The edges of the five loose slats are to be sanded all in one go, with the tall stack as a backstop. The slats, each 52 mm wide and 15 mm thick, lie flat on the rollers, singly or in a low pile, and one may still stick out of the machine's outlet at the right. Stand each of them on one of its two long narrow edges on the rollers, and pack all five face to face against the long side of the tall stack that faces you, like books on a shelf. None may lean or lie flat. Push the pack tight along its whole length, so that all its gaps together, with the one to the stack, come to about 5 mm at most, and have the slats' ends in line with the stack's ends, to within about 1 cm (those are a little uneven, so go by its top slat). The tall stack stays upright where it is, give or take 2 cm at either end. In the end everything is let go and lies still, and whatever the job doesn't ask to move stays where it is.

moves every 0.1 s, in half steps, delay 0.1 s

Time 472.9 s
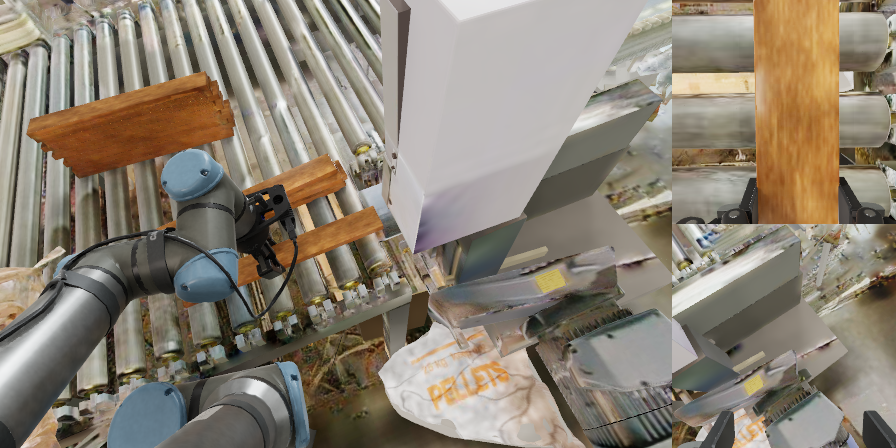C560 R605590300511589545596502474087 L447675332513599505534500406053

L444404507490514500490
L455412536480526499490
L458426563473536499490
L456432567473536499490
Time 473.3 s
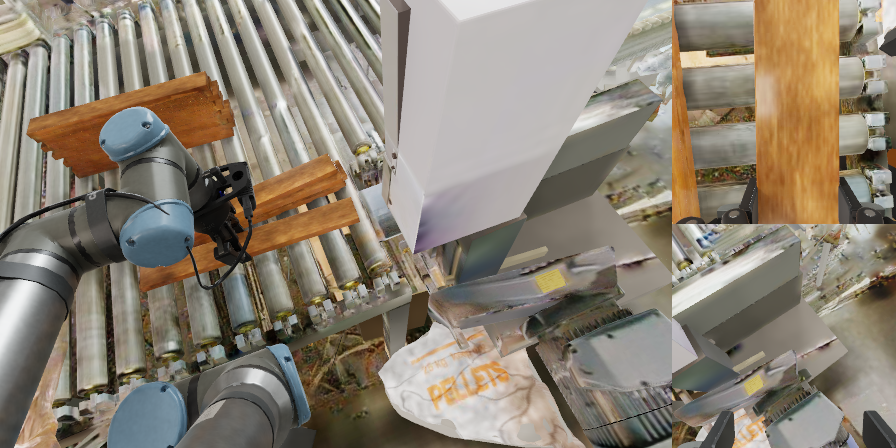C560 R605590300511589545596502474087 L438661333514599498527495404053

L454438571473536499490
L454438573472536498490
L452440572472536498490
L452440575472536498490
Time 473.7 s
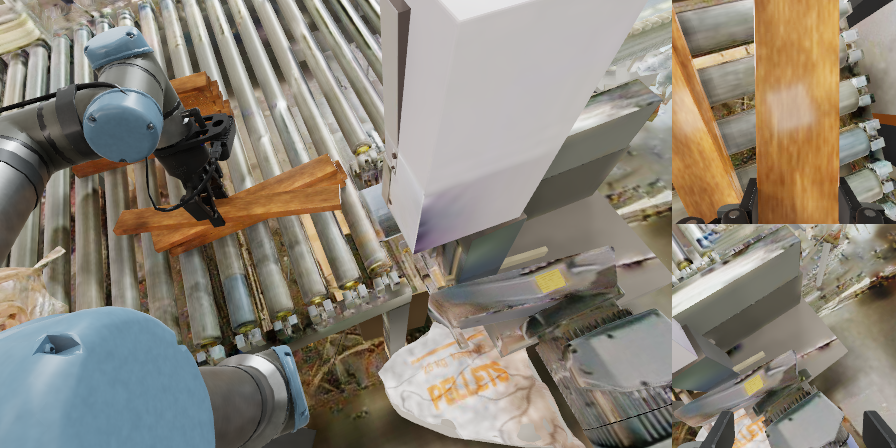C560 R605590300511589545596502474087 L430649345512597478506478403053

L470462548483522500490
L488484521493510500490
hold
hold
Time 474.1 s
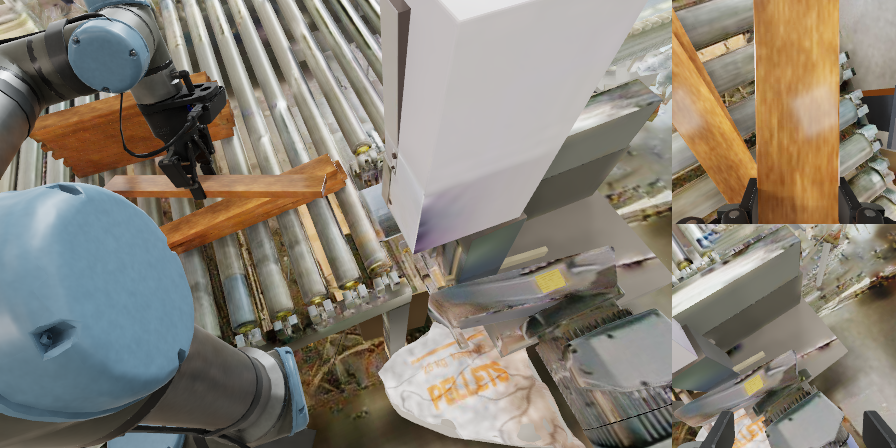C560 R605590300511589545596502474087 L424642354508593465491466406053

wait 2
R489502505502496499500
R462504519507482500500
R417508535514462500500
R371512546524442500500
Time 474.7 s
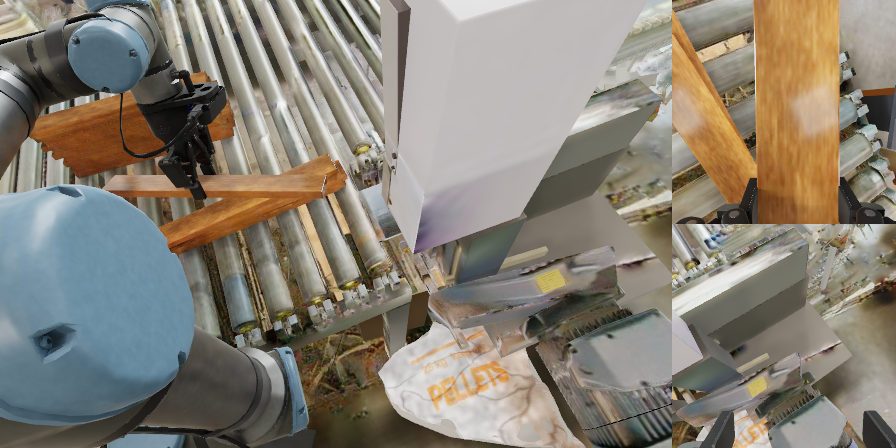C560 R601591302508587548598502480087 L424641354508593465491466406053

R329514545530426498500
R299514532537414501500
R278510510540406502500
R269510480545402505500
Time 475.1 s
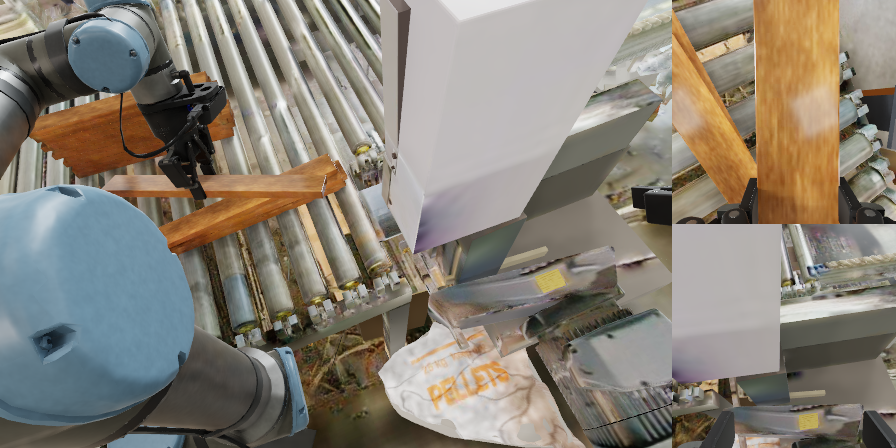C560 R570593310482576562596501526087 L424641354508593465491466406053

R275508446548404506500
R291508419548406510500
R317504401547412511500
R351504394542422512500
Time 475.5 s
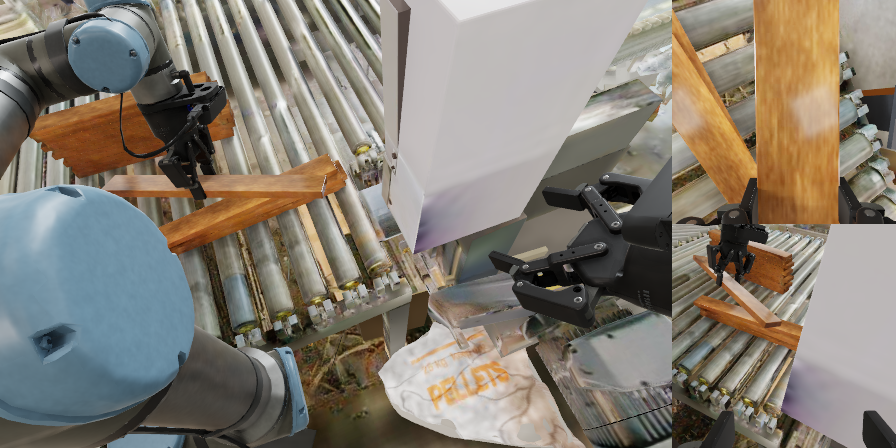C560 R531594300441556559565489575087 L424641354508593465491466406053

R386504399535436512500
R422504415527452511500
R455502446517470507500
R480500475508486504500
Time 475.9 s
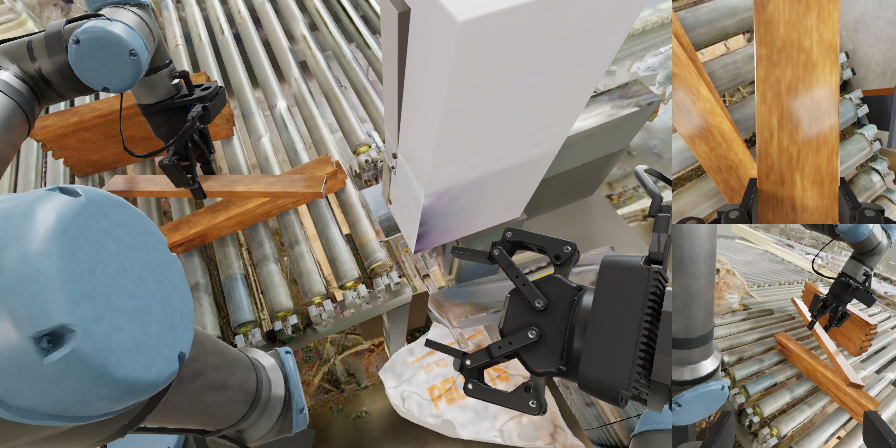C560 R511595283418540542534475591087 L424641354508593465491466406053

R495500493
hold
hold
hold
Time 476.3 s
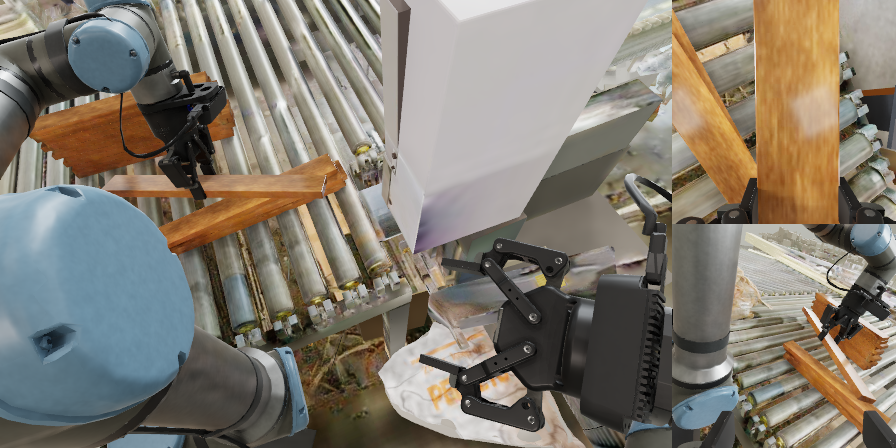C560 R510595281416538540531473591087 L424641354508593465491466406053

R497500502
R488496508504500499500
R477490516507498500500
R465484527513498501500
R455482536514498503500
R445482543518496502500
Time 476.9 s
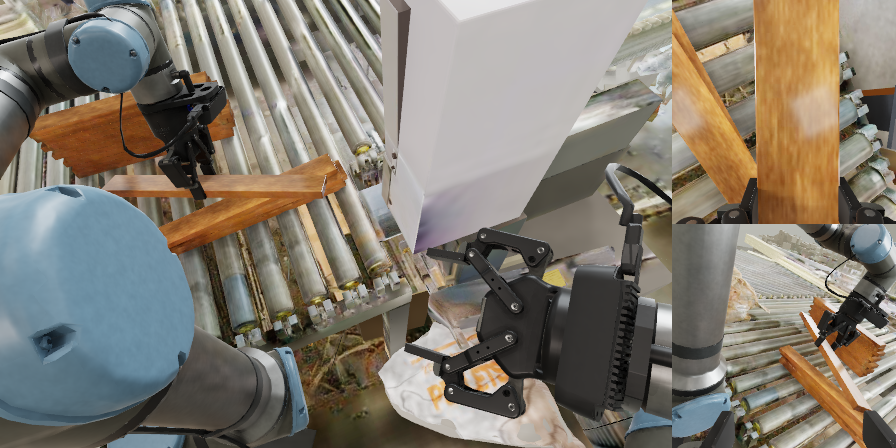C560 R506594284416536541530469590087 L424641354508593465491466406053

R435484550520496501500
R428488555524496500500
R422494559526496502500
R420502563527496501500
